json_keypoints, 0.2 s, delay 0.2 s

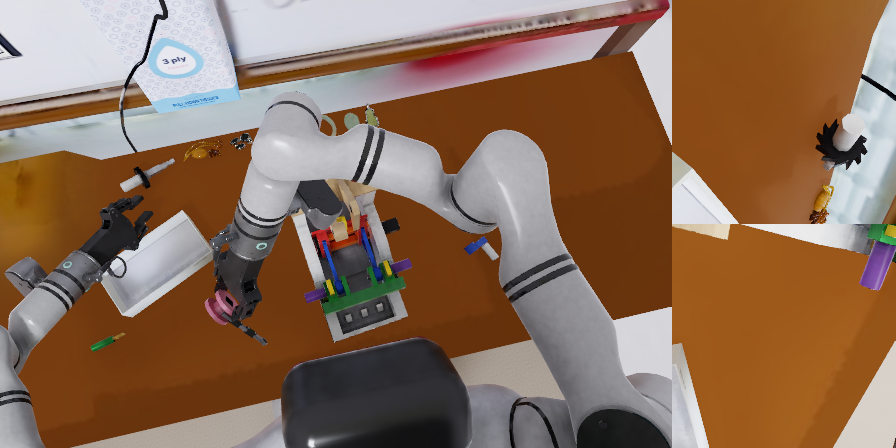R 235 135 224, -34 41 -85, -91 -37 18, 44. L 448 290 82, 70 -53 -48, 63 12 77, 31. Camera 118 7 975, 25 -6 -97, -22 -97 0
{"right": {"points": [275.7, 85.7, 325.6, 264.5, 146.9, 218.1, 206.3, 123.5, 229.9]}, "left": {"points": [364.5, 353.9, 140.0, 463.7, 293.0, 101.6, 432.0, 286.7, 62.8]}}

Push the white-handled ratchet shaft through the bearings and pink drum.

{"right": {"points": [275.5, 85.9, 325.8, 244.4, 139.1, 222.3, 226.1, 131.7, 226.0]}, "left": {"points": [394.8, 357.3, 132.0, 492.9, 297.0, 89.9, 460.8, 293.0, 51.1]}}
